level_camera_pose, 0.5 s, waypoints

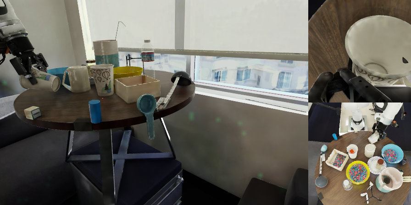R -449 169 703, 33 94 -3, 7 0 100, 75. Camera 234, -1 36 93, 100 3 0
R388542426533594497507500600075

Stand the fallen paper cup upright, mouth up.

R383536427490599502523500597036
